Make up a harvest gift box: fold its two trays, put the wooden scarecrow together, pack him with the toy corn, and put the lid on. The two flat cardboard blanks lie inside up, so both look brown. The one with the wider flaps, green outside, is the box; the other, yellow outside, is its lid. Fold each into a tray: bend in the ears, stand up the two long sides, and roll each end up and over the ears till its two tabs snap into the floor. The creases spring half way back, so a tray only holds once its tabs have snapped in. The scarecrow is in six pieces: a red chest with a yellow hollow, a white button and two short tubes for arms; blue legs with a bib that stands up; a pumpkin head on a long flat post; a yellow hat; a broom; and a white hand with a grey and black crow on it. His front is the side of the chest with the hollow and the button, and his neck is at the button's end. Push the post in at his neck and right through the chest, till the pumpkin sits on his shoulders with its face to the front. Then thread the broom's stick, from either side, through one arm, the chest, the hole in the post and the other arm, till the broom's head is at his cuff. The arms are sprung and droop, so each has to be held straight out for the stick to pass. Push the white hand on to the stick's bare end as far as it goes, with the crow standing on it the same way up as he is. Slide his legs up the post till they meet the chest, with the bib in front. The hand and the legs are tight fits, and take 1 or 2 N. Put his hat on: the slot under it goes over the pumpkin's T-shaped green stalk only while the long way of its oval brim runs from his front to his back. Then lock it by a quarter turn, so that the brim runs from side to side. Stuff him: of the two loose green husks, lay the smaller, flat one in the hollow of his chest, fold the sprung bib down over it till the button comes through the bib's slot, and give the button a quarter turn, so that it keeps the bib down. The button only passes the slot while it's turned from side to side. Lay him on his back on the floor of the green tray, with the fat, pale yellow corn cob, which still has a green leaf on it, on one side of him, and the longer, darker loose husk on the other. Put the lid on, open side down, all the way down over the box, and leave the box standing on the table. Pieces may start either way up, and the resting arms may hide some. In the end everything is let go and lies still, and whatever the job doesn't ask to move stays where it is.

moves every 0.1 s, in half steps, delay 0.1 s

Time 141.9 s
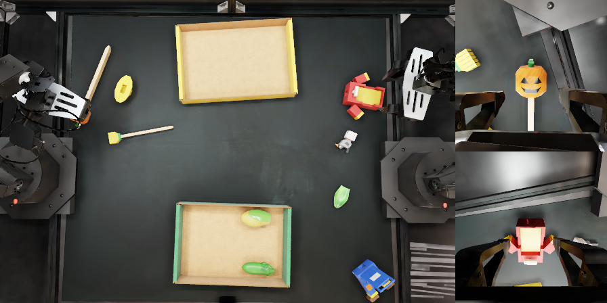C586 R593698297486599501516501599064 L409698287497599488595499469060

hold
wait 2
R498514502 L500514498
R496528501 L499528496
R494536499 L501534496
R495538493 L500532498
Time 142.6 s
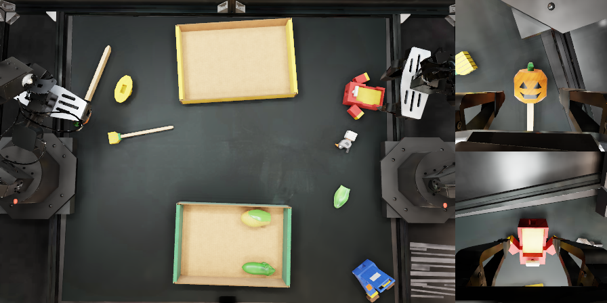C586 R592701298486599502517500599064 L409702286497599487595499469060

R495532491 L500528498
R495526491 L500522498
R497524491 L500518500
R497518491 L500512500
R497518491 L500512500
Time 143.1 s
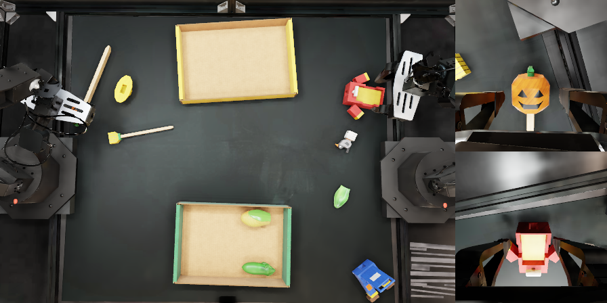C586 R591705298486599502517500599064 L409707286497599488595499468060

R497518491 L500514500
R497520491 L500516498
R498516489 L500510500
R500510490 L502504500
R500506490
